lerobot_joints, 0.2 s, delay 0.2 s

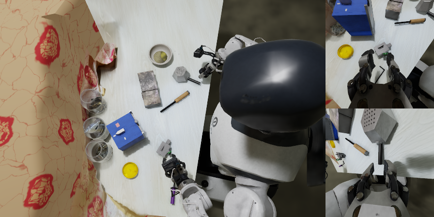R joints -138 -77 132 -123 -16 -10 66, 164 -360 61, 50 39 -78, -27 -78 -56, 28. L joints 35 -12 22 -134 43 23 6, 250 129 131, 57 -63 -53, -74 -67 0, 35. Camera 269 191 1206, 6 -27 -96, -98 -20 0
{"right_j1.pos": -137.9, "right_j2.pos": -76.7, "right_j3.pos": 132.2, "right_j4.pos": -122.6, "right_j5.pos": -16.4, "right_j6.pos": -10.4, "right_j7.pos": 65.6, "right_grip.pos": 23, "left_j1.pos": 35.3, "left_j2.pos": -12.4, "left_j3.pos": 21.9, "left_j4.pos": -133.5, "left_j5.pos": 43.4, "left_j6.pos": 23.4, "left_j7.pos": 6.2, "left_grip.pos": 29}

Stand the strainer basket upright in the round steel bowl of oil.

{"right_j1.pos": -138.6, "right_j2.pos": -78.4, "right_j3.pos": 131.7, "right_j4.pos": -122.4, "right_j5.pos": -16.0, "right_j6.pos": -9.5, "right_j7.pos": 65.5, "right_grip.pos": 22, "left_j1.pos": 35.2, "left_j2.pos": -12.3, "left_j3.pos": 21.9, "left_j4.pos": -133.6, "left_j5.pos": 43.4, "left_j6.pos": 23.4, "left_j7.pos": 6.3, "left_grip.pos": 30}
